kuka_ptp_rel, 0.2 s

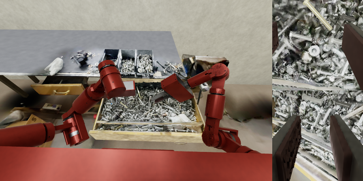R joints 136 -100 -79 -81 36 121 20, 440 -90 -15, 0 71 -71, 0 -71 -71, 22. L joints -124 -114 149 -99 -5 130 -72, 446 100 -23, 27 1 -96, 11 -99 2, 49. Torso joints 447. Base. Head 0 51. Camera 113 2 485, 61 2 -79, 3 -100 -1

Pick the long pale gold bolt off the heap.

L: PTP_REL {A1 -1.83, A2 1.53, A3 -0.09, A4 2.72, A5 -4.62, A6 -2.27, A7 -7.18}
L: GRIP(23.0)
SET_base({forward 0.2, left -0.3, turn_left 0.00})
